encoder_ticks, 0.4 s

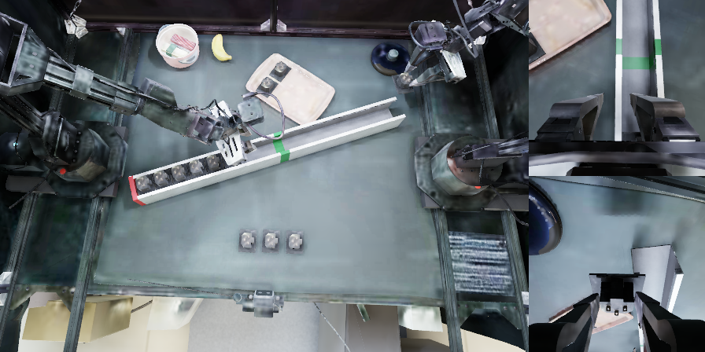R joints -86 -13 45 33 66 -113, 218 -345 110, -11 48 -87, -98 -21 1, 31. L joints 2 7 38 42 16 -56, 53 49 59, 20 -53 -83, -94 -35 0, 33. Camera -270 -1 813, 30 2 -96, 4 -100 -1
1069,1898,2561,2420,2802,760,31,2076,2125,2482,2521,2227,1409,33

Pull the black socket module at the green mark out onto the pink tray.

1394,1959,2522,2446,2494,1256,21,2057,2097,2464,2455,2272,1462,55
